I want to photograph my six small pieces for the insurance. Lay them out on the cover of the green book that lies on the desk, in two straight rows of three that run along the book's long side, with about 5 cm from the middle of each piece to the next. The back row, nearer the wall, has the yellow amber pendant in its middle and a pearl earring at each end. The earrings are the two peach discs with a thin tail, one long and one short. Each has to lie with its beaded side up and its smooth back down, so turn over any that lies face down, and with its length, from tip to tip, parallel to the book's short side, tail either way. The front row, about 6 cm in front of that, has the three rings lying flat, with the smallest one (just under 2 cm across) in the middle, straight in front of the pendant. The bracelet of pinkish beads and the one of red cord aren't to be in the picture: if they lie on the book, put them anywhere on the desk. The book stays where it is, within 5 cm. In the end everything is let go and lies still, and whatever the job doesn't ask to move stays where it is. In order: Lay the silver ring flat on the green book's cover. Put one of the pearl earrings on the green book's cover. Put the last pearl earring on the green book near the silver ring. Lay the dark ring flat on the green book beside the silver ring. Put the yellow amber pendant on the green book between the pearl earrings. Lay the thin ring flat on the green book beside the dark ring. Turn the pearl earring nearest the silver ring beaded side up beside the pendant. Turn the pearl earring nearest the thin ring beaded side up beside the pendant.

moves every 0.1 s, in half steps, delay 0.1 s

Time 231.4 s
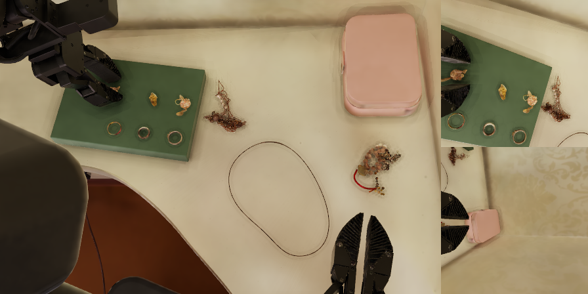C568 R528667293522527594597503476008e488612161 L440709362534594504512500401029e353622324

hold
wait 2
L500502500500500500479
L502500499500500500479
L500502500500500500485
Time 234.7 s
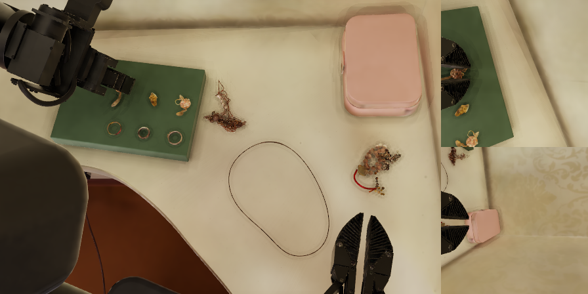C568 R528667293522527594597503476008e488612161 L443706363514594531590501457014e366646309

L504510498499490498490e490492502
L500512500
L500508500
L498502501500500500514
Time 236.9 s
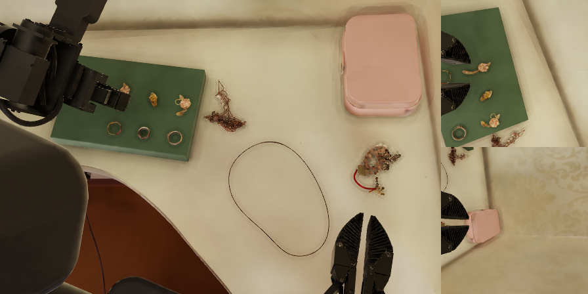C568 R528667293522527594597503476008e488612161 L442698352516594530589500454026e357640309

L492474442500516500500e462464505
L491474449500514500500e463458511
L496486469500508500500
L498490477500508500500
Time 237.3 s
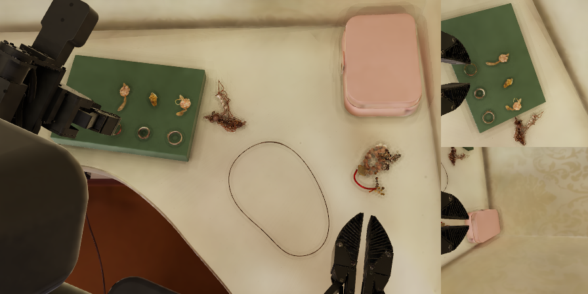C568 R528667293522527594597503476008e488612161 L441693342518594529584500446026e351634309

L495490471500508500500
L497488470500508500500e481470511
L498490477500506500500e483468515
L497492484
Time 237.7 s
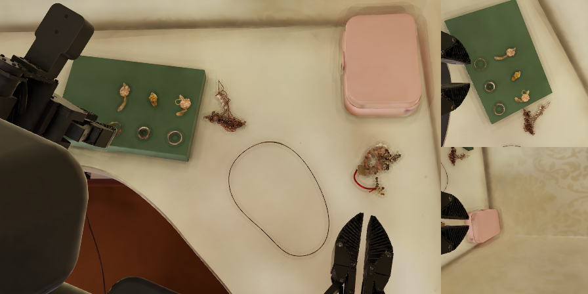C568 R528667293522527594597503476008e488612161 L440691336520594527582500442026e348630310

L500494487500504500500
L498496487
L498498486500504500500e490480507
L497500484500506500500e491478509
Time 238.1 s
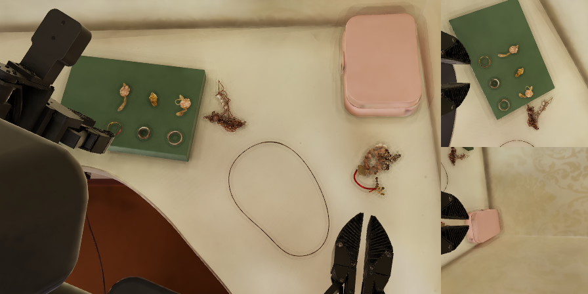C568 R528667293522527594597503476008e488612161 L440690334521594527580499440026e347628311

L496498487
L498498492
L500500496
hold
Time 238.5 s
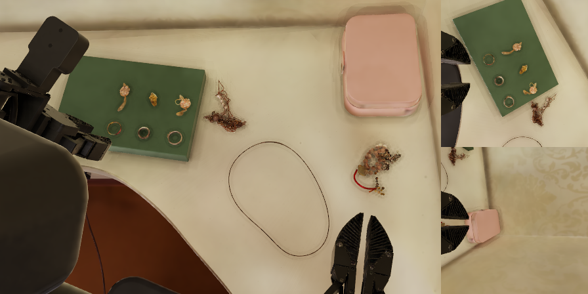C568 R528667293522527594597503476008e488612161 L439690332521594527579500438026e345625312

hold
hold
hold
hold
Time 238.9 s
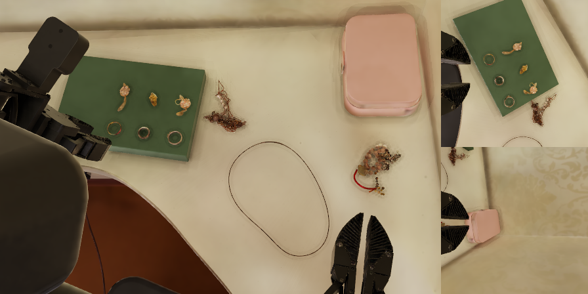C568 R528667293522527594597503476008e488612161 L439690331521594527579500438026e345625312

hold
hold
hold
hold
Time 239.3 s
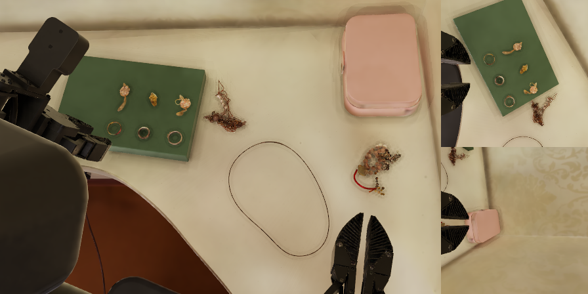C568 R528667293522527594597503476008e488612161 L439690331521594527579500438026e345625312

hold
hold
hold
hold
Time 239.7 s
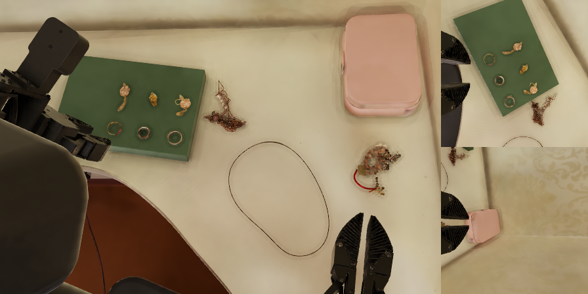C568 R528667293522527594597503476008e488612161 L439690331521594527579500438026e345625312

done
